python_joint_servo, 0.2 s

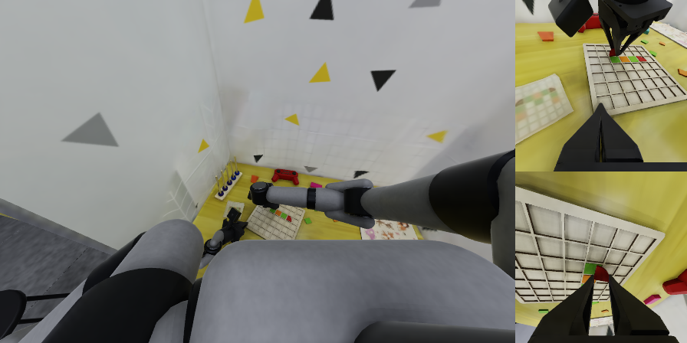R joints -32 7 -76 -85 -41 89 -66, 427 -21 34, 6 -24 -97, 96 -24 12, 23. L joints 34 66 -17 -127 26 -2 -11, 340 114 21, 59 -65 -48, -68 -72 14, 0. Torso joints 662. Base. Camera 63 61 648, 69 0 -72, 0 -100 0
right.servo_j([-0.563, 0.119, -1.326, -1.479, -0.718, 1.551, -1.156])
right.gripper.move(0.023)
left.servo_j([0.595, 1.155, -0.290, -2.212, 0.460, -0.028, -0.184])
left.gripper.move(0.000)
torso.move(0.662)
base.move(0.000, 0.000, 0.000)

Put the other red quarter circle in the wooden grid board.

right.servo_j([-0.550, 0.103, -1.324, -1.465, -0.721, 1.551, -1.153])
right.gripper.move(0.018)
left.servo_j([0.595, 1.159, -0.296, -2.218, 0.462, -0.010, -0.181])
torso.move(0.664)
